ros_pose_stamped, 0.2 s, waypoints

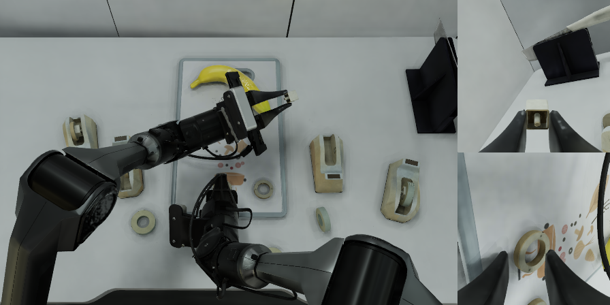R 290 19 33, 70 0 -72, 72 2 70, 27. L 437 -88 147, 44 -89 -9, -83 -37 -41, 17. Camera 5 1 875, 41 1 -91, 1 -100 0
right_pose: {position: {x: 0.2904, y: 0.0188, z: 0.0332}, orientation: {x: 0.649, y: 0.661, z: 0.265, w: 0.267}}
right_gripper: {position: 0.0270}
left_pose: {position: {x: 0.4367, y: -0.0883, z: 0.1469}, orientation: {x: 0.532, y: -0.514, z: 0.634, w: 0.227}}
left_gripper: {position: 0.0168}

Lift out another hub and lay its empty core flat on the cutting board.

right_pose: {position: {x: 0.2826, y: 0.0164, z: 0.0498}, orientation: {x: 0.656, y: 0.652, z: 0.268, w: 0.269}}
right_gripper: {position: 0.0281}
left_pose: {position: {x: 0.4367, y: -0.0883, z: 0.1467}, orientation: {x: 0.532, y: -0.514, z: 0.633, w: 0.228}}
left_gripper: {position: 0.0000}
